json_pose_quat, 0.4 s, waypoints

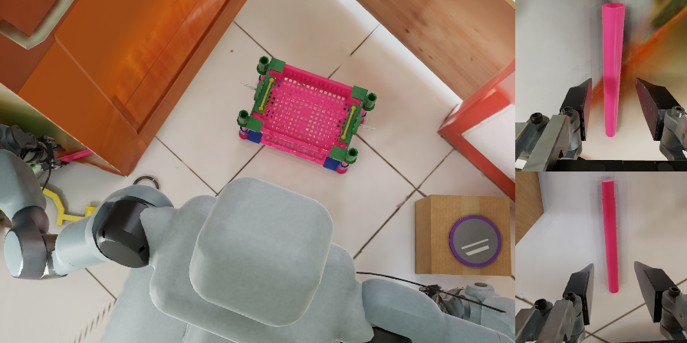R 81 -416 75, -12 22 -97, -89 -45 0, 37. L 103 616 30, 15 -19 -97, 78 63 0, 37. Camera 1 -3 1792, 15 6 -99, 37 -93 0
{"right": {"position": [0.081, -0.416, 0.075], "rotation": [0.065, -0.843, 0.522, 0.110], "gripper": 0.037}, "left": {"position": [0.103, 0.616, 0.030], "rotation": [0.111, 0.426, 0.896, -0.053], "gripper": 0.037}}

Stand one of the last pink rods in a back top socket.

{"right": {"rotation": [0.065, -0.844, 0.522, 0.110]}, "left": {"position": [0.106, 0.612, 0.013], "rotation": [0.112, 0.425, 0.897, -0.053]}}
